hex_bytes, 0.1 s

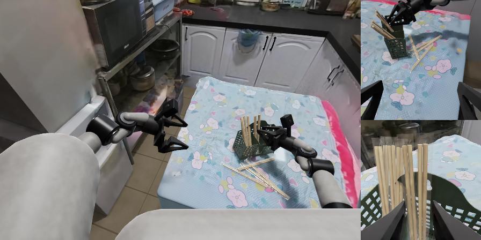R 354 580 507, -57 26 78, 82 6 57, 31. L 14 447 369, 89 45 1, 1 1 -100, 89. Base. Camera 730, 0 71 70, 100 0 0

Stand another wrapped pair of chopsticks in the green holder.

80E7EC7FD8168077F4B2F800800800800800800029800800800
